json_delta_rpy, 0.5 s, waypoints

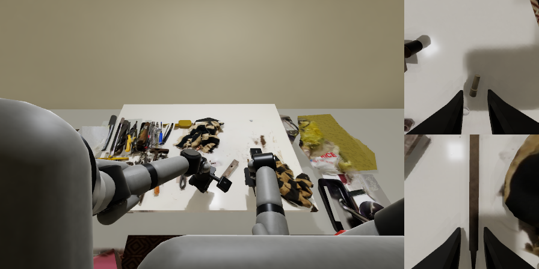R 501 -143 21, 34 1 -94, 1 -100 0, 24. L 469 59 19, -4 -5 -100, -87 49 1, 26. Base. Camera 64 61 738, 70 1 -71, 1 -100 0

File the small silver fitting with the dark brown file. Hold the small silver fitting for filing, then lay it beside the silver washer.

{"right": {"position": {"x": -1.9, "y": 0.2, "z": -7.3}, "rotation": {"roll": -0.4, "pitch": 0.2, "yaw": -0.3}}, "left": {"position": {"x": 0.2, "y": 0.2, "z": -5.9}, "rotation": {"roll": -0.1, "pitch": -0.1, "yaw": 0.0}, "grip": 0.29}, "base": {"forward": -0.4, "left": 0.0, "turn_left": 0.0}}
